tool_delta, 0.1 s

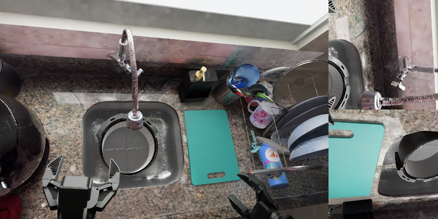R 439 723 16, -40 63 66, -6 -74 67, 104. L -32 590 73, 4 58 81, 100 0 -5, 108. Camera 846, 25 91 32, 96 -26 0

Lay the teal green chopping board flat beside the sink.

R500503498499500500504
